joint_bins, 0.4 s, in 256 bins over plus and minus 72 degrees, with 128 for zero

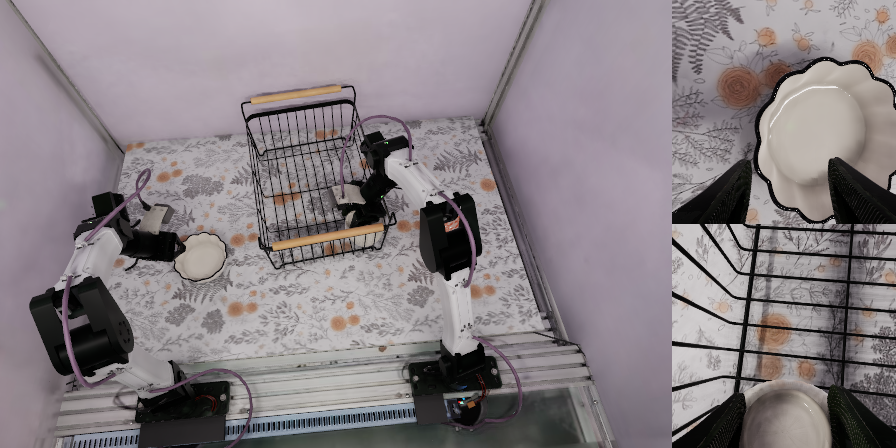R joints 16 126 108 -73 -32 -87, 381 -107 101, -17 50 -85, 97 22 -6, 44. L joints 16 96 65 -45 22 27, 348 338 94, 33 -29 -90, -27 -94 20, 45. Camera -128 -38 1000, 48 -3 -87, -9 -100 -2

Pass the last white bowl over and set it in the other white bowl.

132 134 148 118 129 135 0 99 80 103 151 114 97 125
